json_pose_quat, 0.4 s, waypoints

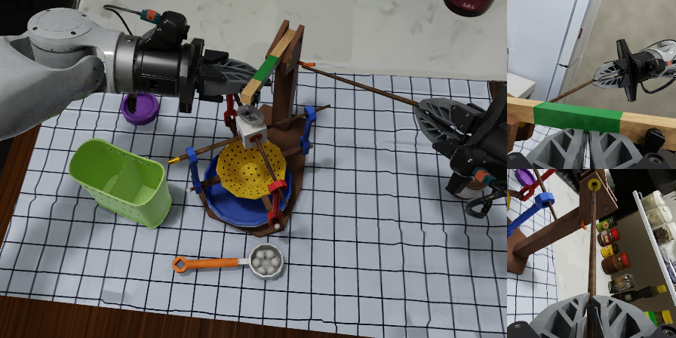R 441 -220 274, 72 60 -35, 54 -18 82, 5. L 452 7 295, 0 -99 -12, -94 -4 33, 0. Camera 88 -12 806, 42 3 -91, 8 -100 0
{"right": {"position": [0.441, -0.220, 0.274], "rotation": [0.107, 0.525, 0.631, 0.561], "gripper": 0.005}, "left": {"position": [0.452, 0.007, 0.295], "rotation": [0.543, 0.610, -0.431, 0.384], "gripper": 0.000}}

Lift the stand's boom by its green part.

{"right": {"position": [0.446, -0.210, 0.274], "rotation": [0.112, 0.527, 0.631, 0.558], "gripper": 0.000}}
